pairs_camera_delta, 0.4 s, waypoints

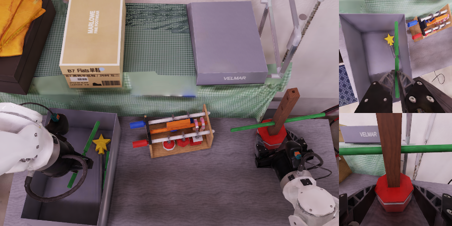R 276 63 1020, -15 -65 74, 99 -15 7, 72. L -207 123 842, 20 31 93, 96 13 -25, 8. Camera 876, 0 -44 -90

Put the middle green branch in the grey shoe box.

R: rotation rx=+0.1 ry=+0.0 rz=+0.0 grip=-41 | L: position x=+8 y=+32 z=+68 rotation rx=-1.1 ry=+6.0 rz=-9.8 grip=-8
